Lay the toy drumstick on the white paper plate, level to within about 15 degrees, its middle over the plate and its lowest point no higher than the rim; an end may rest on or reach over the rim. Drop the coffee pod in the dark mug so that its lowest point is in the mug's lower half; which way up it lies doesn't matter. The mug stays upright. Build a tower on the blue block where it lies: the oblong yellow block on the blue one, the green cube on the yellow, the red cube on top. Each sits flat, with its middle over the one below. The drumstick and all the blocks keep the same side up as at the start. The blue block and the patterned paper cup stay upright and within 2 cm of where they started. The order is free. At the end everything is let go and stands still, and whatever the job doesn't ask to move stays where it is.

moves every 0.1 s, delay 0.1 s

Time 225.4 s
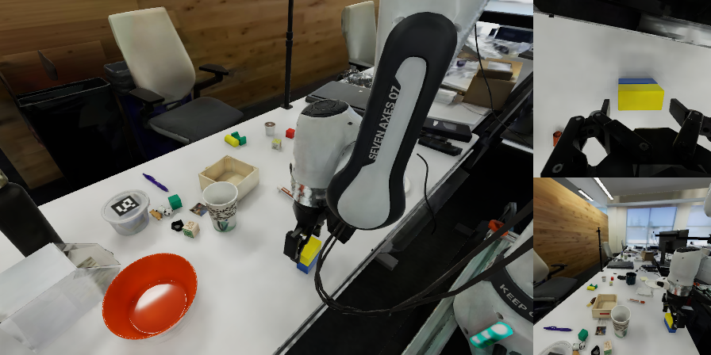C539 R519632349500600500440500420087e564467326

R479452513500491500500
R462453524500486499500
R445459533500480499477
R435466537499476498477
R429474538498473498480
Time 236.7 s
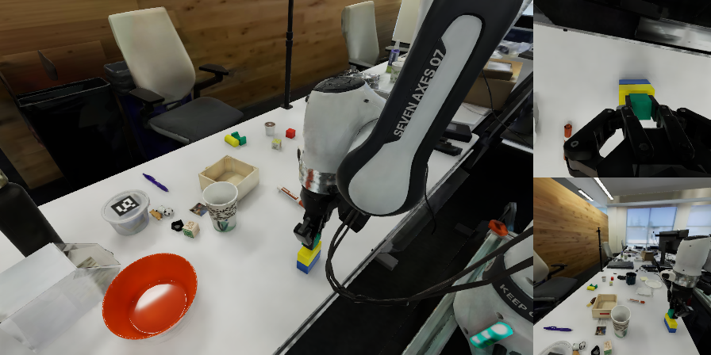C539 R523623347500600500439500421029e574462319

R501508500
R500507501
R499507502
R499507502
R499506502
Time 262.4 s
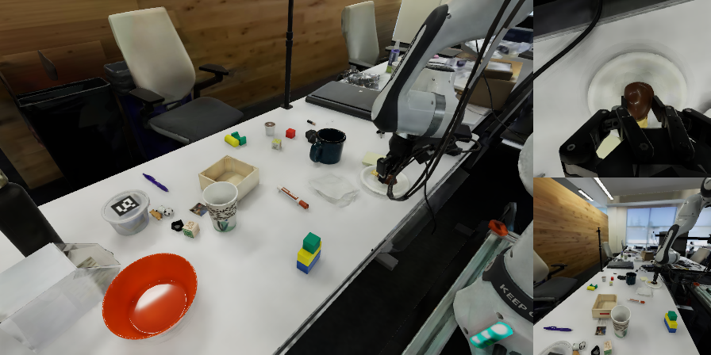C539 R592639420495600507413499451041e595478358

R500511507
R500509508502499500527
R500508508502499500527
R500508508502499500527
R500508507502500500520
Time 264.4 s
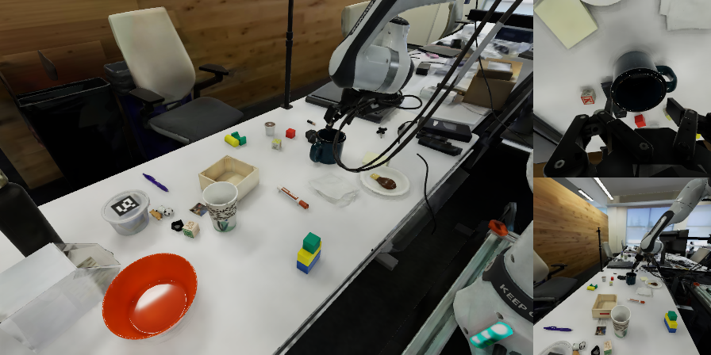C539 R554611457483594530413500451080e585477355

R428500566510504506500
R429499567510503506500
R429499569510503506500
R430502570510503505500
R430506571510503504500
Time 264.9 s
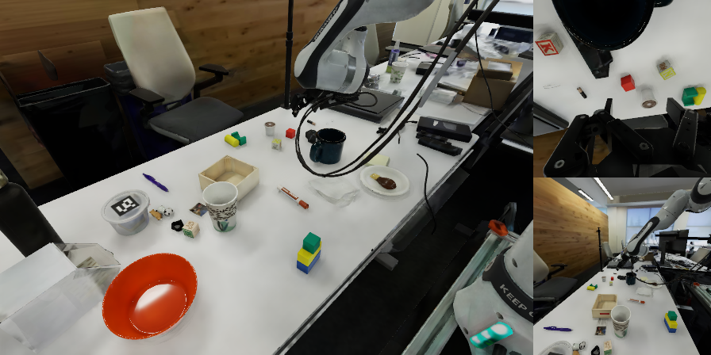C539 R526609482475587543412498453080e574493367

R431515569510503504500
R431523567509502503500
R442535557508501502500
R451543549506501501500
R466545534504500500500
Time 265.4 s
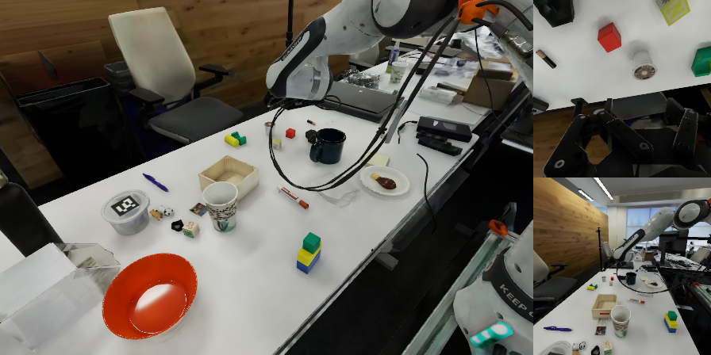C539 R505617503471580553411498455080e563516374

R476541524503500499500
R485530512
R489519504
R490507500
R490499499
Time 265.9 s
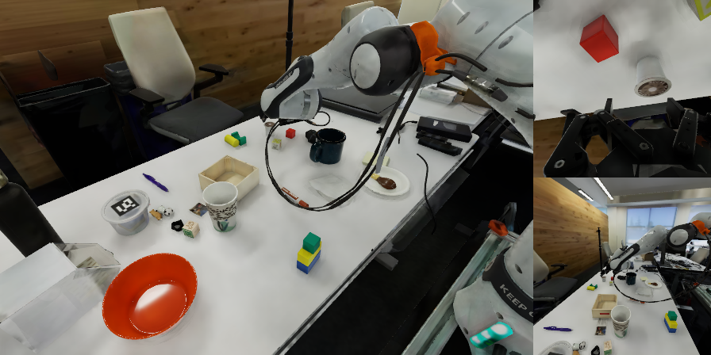C539 R503630508471578555411498455080e561535377

R490495498
R490496497
R491497496
R492499496
R495500497
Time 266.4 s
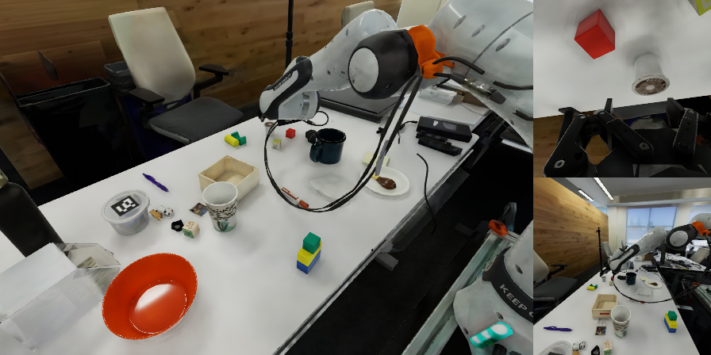C539 R500629508471578556411499455080e560536377

hold
hold
R503500500
R502500500
hold
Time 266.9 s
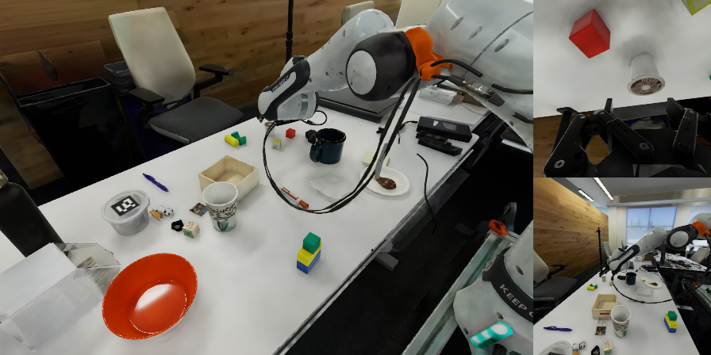C539 R500629508472579555411500455080e559536376

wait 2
R499501498
R497502496
R496506494
R495509493
R495513493
R496516494
R497517496
R497516498
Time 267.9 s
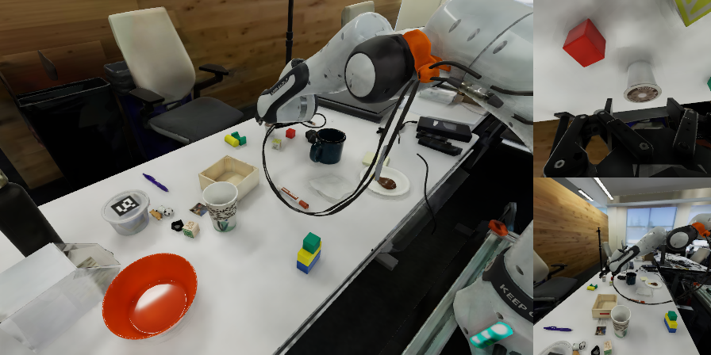C539 R499633506472580554411500455080e559537376

R497511500
R497507501
R497504501
R497501500
R497500501
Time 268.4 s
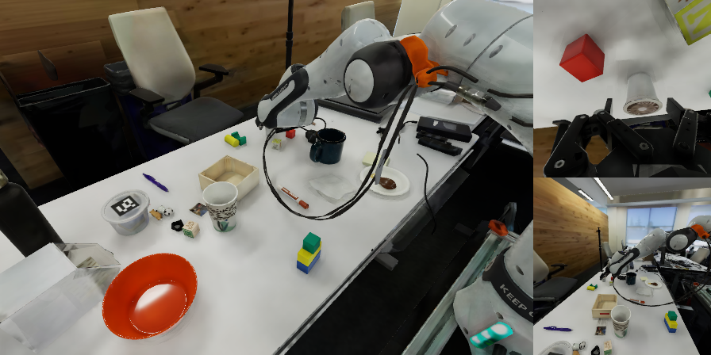C539 R499637505473580553411500455080e559539376

R497500501
R497500501502500501460
R497500501502500501460
R497500501502500501460
R497500501502500501460
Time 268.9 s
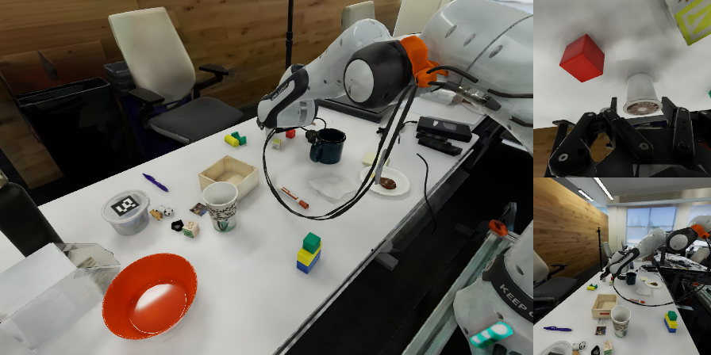C539 R499636505473580553411500455058e559539376

R497501501502500501460
R498501500501500501460
R500491497501500500460
R502481495500500500460
R508465490
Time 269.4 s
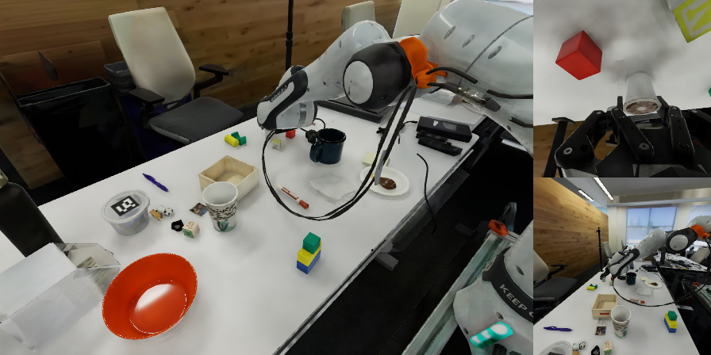C539 R498635506472578556411500455051e559537376

R515451484
R532444469
R548442455496499499490
R565449440496498498490
R575458426495497497490
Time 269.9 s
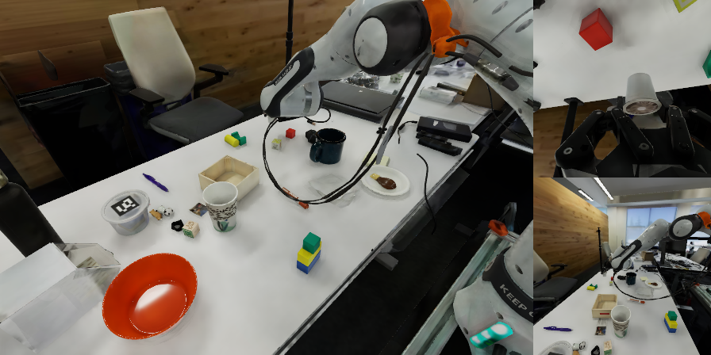C539 R505616505470574561410499457051e564520375

R582474411493497495490
R585490397491496494490
R584501390490496493490
R583502390491495493490
R576497403494496494490
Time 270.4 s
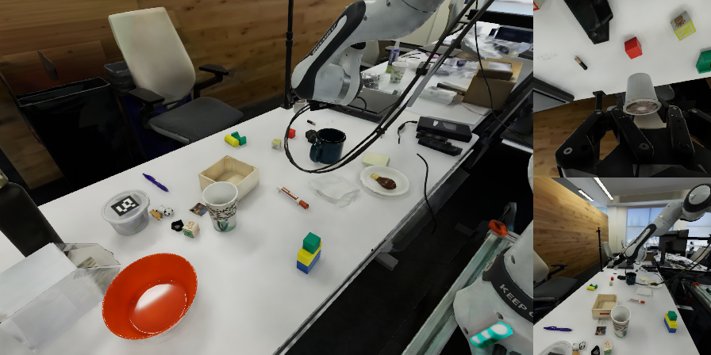C539 R528606488470575559409497458051e581495371

R569488419496496495490
R554494439498497495490
R541503455498497496490
R525510468499497496490
R514513477500497497490
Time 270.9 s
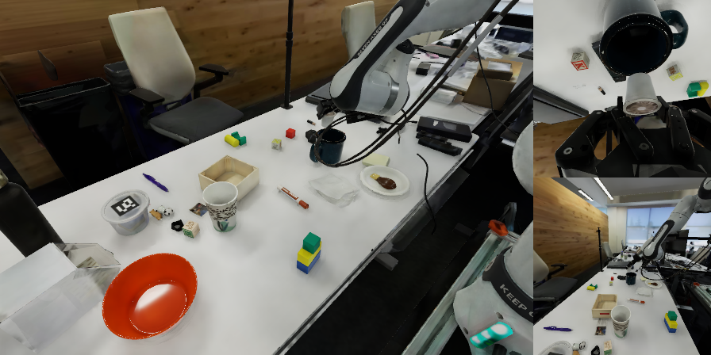C539 R549607465471578555410497457051e598483363

R508508485500498497490
R506504490500498498490
R506501494500498498490
R506499495501498498490
R506499495501498498490
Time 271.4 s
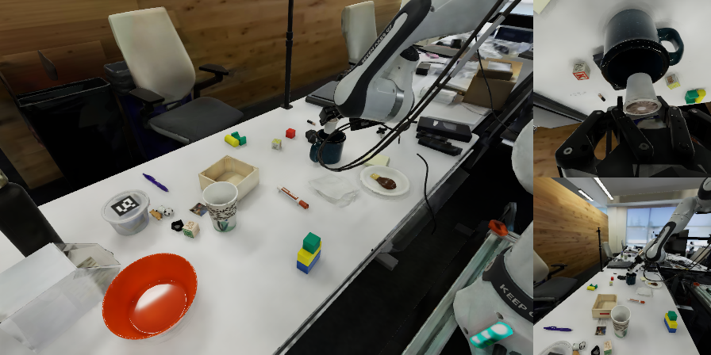C539 R550610462471579555410498456051e599484364

R506499495501498498490
R506499495
R505499496
R503498498
R501498499
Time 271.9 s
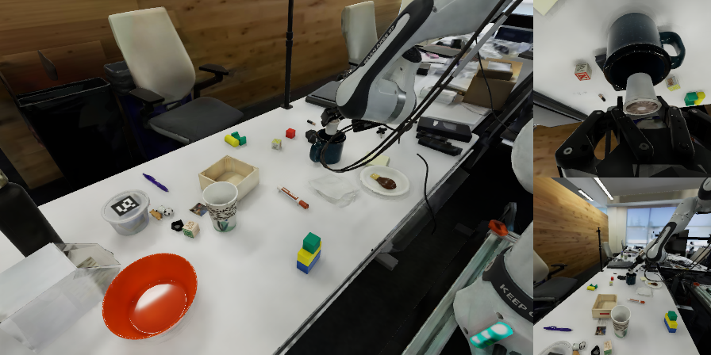C539 R551610462471578555411499455051e600484363

R500497499
R500497499
R500498499
hold
hold
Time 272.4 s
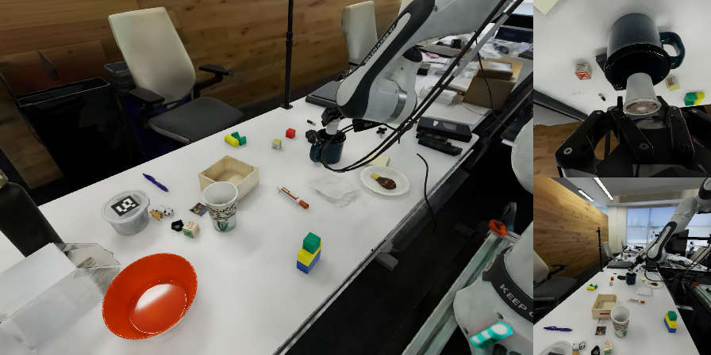C539 R551609461471578555411500454051e600483363

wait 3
R499507503
R498513506
R498519506
R498525506
R497525507
R497522509
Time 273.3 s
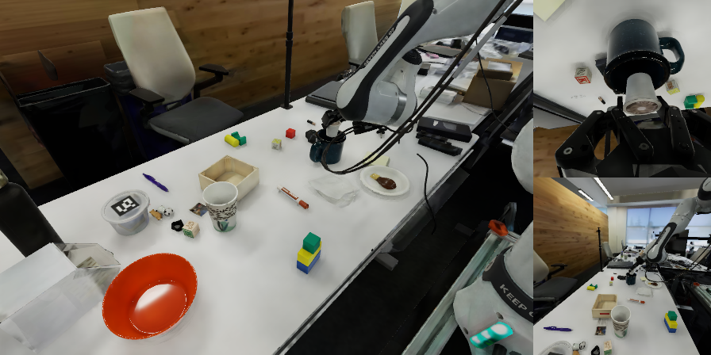C539 R551613460472579554411499455051e600484364

R497516510
R497512511
R497508509501500499521
R498506508501500499521
R498506507501500499521
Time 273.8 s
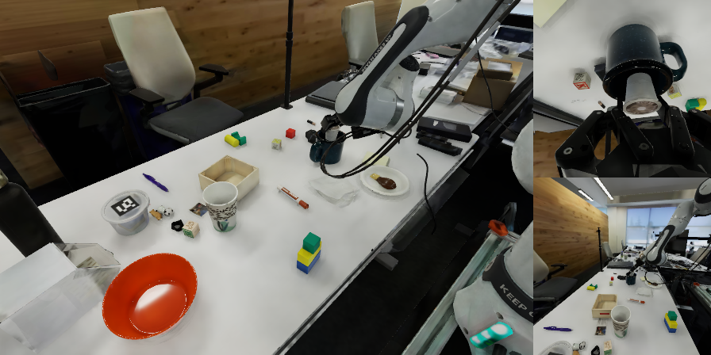C539 R551616460472579554411499455058e600486366

R498506507501500499514
R500496505501500499505
R500486502
R496476507500499499500
R491469511498497499500
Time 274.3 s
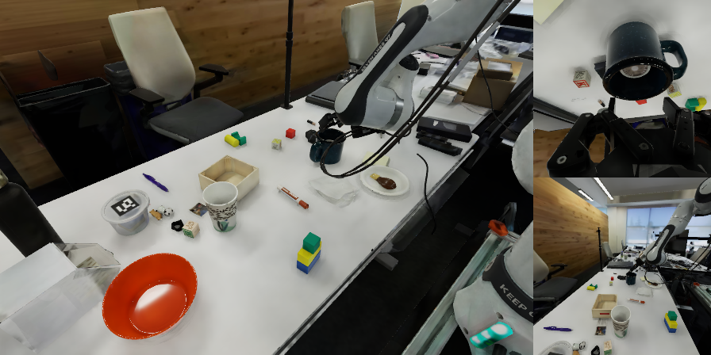C539 R551613462472579555411500454072e599486365

R477481526494492497500
R466495543491487495500
R456513557489481493483
R449528567488477491483
R447541571488475490486
